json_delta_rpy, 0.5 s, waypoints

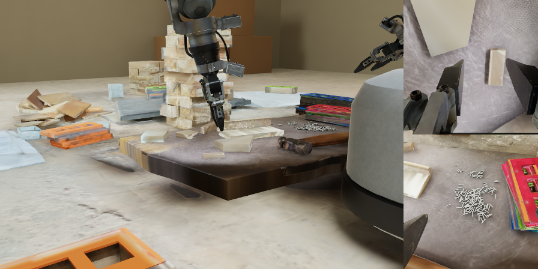R 292 -209 183, 79 12 -60, 16 -99 2, 101. L 359 236 74, -7 -18 -98, -91 41 -1, 40. Camera -371 772 260, 81 -54 -23, -55 -83 -1

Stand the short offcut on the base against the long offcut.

{"left": {"position": {"x": -16.1, "y": 14.6, "z": -34.5}, "rotation": {"roll": 1.6, "pitch": -0.3, "yaw": -2.6}}}
